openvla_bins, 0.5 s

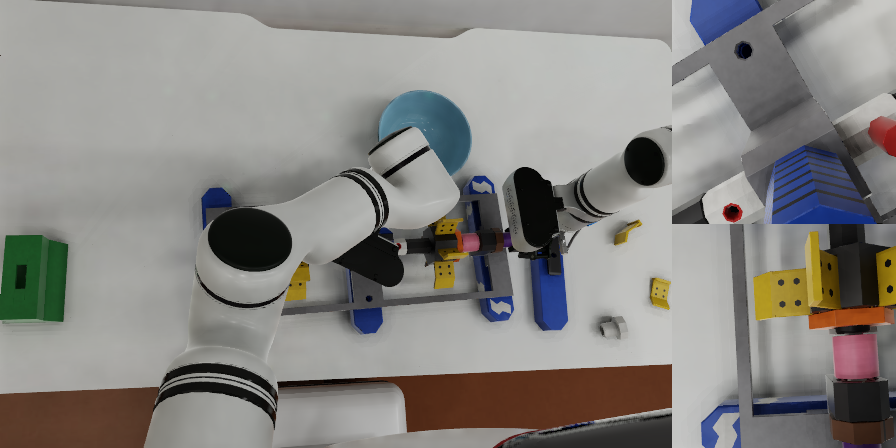R 273 22 891, -17 28 94, -11 -96 26, 22. L 37 -26 879, -9 7 99, -90 -44 -5, 23. Camera 892, 17 -23 -96

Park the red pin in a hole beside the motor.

128 128 128 128 128 128 0 129 128 126 129 128 126 109
